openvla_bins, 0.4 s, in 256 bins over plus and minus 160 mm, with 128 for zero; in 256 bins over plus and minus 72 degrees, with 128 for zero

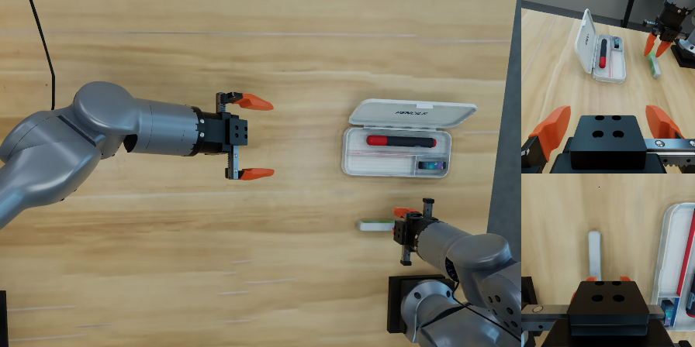R 248 86 734, -11 -13 98, 3 -99 -13, 29. L 10 -51 605, 78 3 62, 1 100 -5, 90. Camera 734, 11 12 -99

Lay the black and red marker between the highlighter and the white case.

138 56 120 137 128 130 82 128 128 128 128 128 128 255
